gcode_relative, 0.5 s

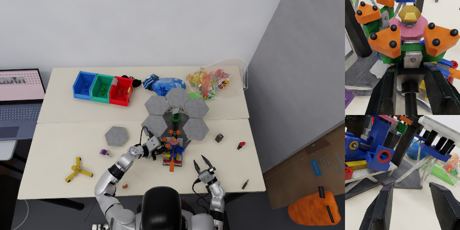R 286 -162 87, 88 47 2, 41 -79 46, 39. L 344 -1 110, 37 -81 -46, -91 -42 0, 26. Camera -16 -21 1102, 47 -2 -88, -1 -100 1

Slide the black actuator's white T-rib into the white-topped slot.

T1 G91 G1 X0.0 Y0.0 Z0.0 A0.0 B0.0 C0.0 S38.9
T2 G91 G1 X0.1 Y0.1 Z-4.7 A0.0 B0.0 C0.0 S0.0
